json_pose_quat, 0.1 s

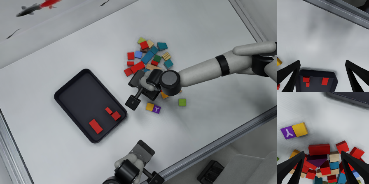R 453 -31 73, 1 11 -99, 99 13 2, 70. L 301 190 126, -3 2 -100, -2 100 2, 89. Camera 345 118 1041, 12 -13 -98, -75 -66 0
{"right": {"position": [0.453, -0.031, 0.073], "rotation": [0.034, -0.658, -0.751, -0.043], "gripper": 0.070}, "left": {"position": [0.301, 0.190, 0.126], "rotation": [0.014, 0.009, -1.000, -0.008], "gripper": 0.089}}

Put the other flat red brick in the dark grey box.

{"right": {"position": [0.449, -0.040, 0.073], "rotation": [0.026, -0.649, -0.760, -0.032], "gripper": 0.071}, "left": {"position": [0.301, 0.190, 0.127], "rotation": [0.013, 0.009, -1.000, -0.008]}}
